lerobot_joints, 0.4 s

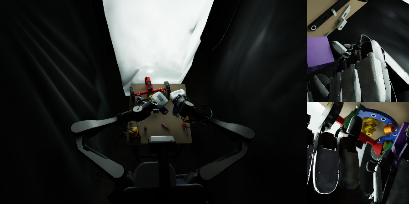R joints 0 -62 45 -50 -57 -4, 432 -106 149, -7 55 -83, -100 2 9, 65, tips 47 118 64, 48 28 72, 27 74 -2, 39 71 -18, 48 69 -36. L joints 8 -67 45 68 21 6, 427 -13 154, -5 -39 -92, 76 -61 22, 32, tips 32 -108 65, 36 -40 72, 25 -74 9, 40 -72 -4, 57 -69 -15. Camera -100 38 1163, 49 -1 -87, 1 -100 1
{"right_j1.pos": 0.2, "right_j2.pos": -61.8, "right_j3.pos": 45.4, "right_j4.pos": -50.1, "right_j5.pos": -57.1, "right_j6.pos": -4.3, "right_grip.pos": 68, "right_thumb_x.pos": 46.9, "right_thumb_y.pos": 117.9, "right_thumb_z.pos": 64.1, "right_index_x.pos": 48.3, "right_index_y.pos": 28.2, "right_index_z.pos": 71.8, "right_middle_x.pos": 27.2, "right_middle_y.pos": 73.7, "right_middle_z.pos": -2.4, "right_ring_x.pos": 39.0, "right_ring_y.pos": 71.2, "right_ring_z.pos": -18.0, "right_little_x.pos": 47.9, "right_little_y.pos": 68.8, "right_little_z.pos": -36.2, "left_j1.pos": 7.8, "left_j2.pos": -66.7, "left_j3.pos": 44.8, "left_j4.pos": 68.5, "left_j5.pos": 21.2, "left_j6.pos": 5.6, "left_grip.pos": 32, "left_thumb_x.pos": 32.4, "left_thumb_y.pos": -107.6, "left_thumb_z.pos": 64.9, "left_index_x.pos": 35.9, "left_index_y.pos": -40.4, "left_index_z.pos": 72.5, "left_middle_x.pos": 25.2, "left_middle_y.pos": -74.0, "left_middle_z.pos": 8.7, "left_ring_x.pos": 40.4, "left_ring_y.pos": -72.3, "left_ring_z.pos": -4.4, "left_little_x.pos": 57.0, "left_little_y.pos": -69.2, "left_little_z.pos": -15.4}

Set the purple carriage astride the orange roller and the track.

{"right_j1.pos": 0.2, "right_j2.pos": -61.8, "right_j3.pos": 45.4, "right_j4.pos": -50.1, "right_j5.pos": -57.1, "right_j6.pos": -4.3, "right_grip.pos": 74, "right_thumb_x.pos": 47.0, "right_thumb_y.pos": 117.6, "right_thumb_z.pos": 64.1, "right_index_x.pos": 48.3, "right_index_y.pos": 28.4, "right_index_z.pos": 71.8, "right_middle_x.pos": 27.2, "right_middle_y.pos": 73.7, "right_middle_z.pos": -2.4, "right_ring_x.pos": 39.1, "right_ring_y.pos": 71.2, "right_ring_z.pos": -17.9, "right_little_x.pos": 47.8, "right_little_y.pos": 68.7, "right_little_z.pos": -36.2, "left_j1.pos": 10.1, "left_j2.pos": -66.3, "left_j3.pos": 43.2, "left_j4.pos": 77.8, "left_j5.pos": 18.8, "left_j6.pos": 13.0, "left_grip.pos": 0, "left_thumb_x.pos": 32.4, "left_thumb_y.pos": -107.7, "left_thumb_z.pos": 64.9, "left_index_x.pos": 35.9, "left_index_y.pos": -40.3, "left_index_z.pos": 72.5, "left_middle_x.pos": 25.2, "left_middle_y.pos": -74.0, "left_middle_z.pos": 8.7, "left_ring_x.pos": 40.5, "left_ring_y.pos": -72.3, "left_ring_z.pos": -4.4, "left_little_x.pos": 57.0, "left_little_y.pos": -69.2, "left_little_z.pos": -15.4}
